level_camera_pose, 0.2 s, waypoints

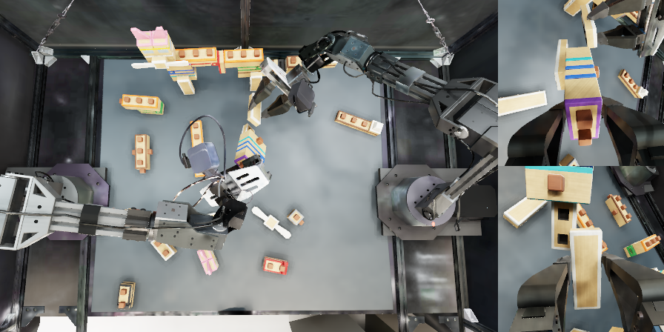R 33 711 217, -69 51 -51, -72 -55 43, 31. L 12 663 84, 24 71 66, 77 -56 32, 31. Camera 850, 2 99 11, 100 -2 0
R508678304431551449428445543031 L503666271524571566577444532031

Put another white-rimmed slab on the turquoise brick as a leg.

R508678304431551449428445543000 L499668274522570568576444533000
